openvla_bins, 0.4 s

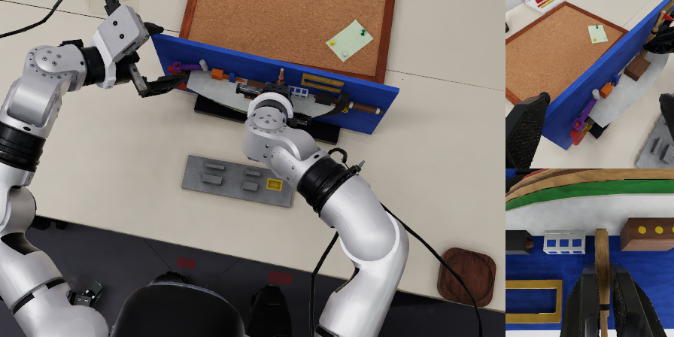R 42 -127 842, 16 -49 86, -97 -22 6, 10. L -123 -165 775, 77 -25 59, 46 86 -24, 81. Camera 940, 0 -26 -96

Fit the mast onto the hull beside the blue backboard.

129 128 127 129 128 128 72 128 128 128 128 128 128 255
